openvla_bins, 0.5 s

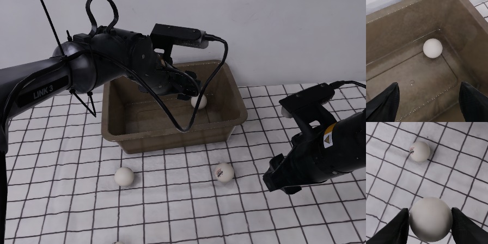R 156 80 476, -23 38 89, 87 -34 37, 39. L -14 -70 618, 30 12 95, 92 22 -32, 59. Camera 544, -4 -69 -73

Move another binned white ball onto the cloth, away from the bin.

128 128 128 128 128 128 87 146 142 181 133 132 120 145
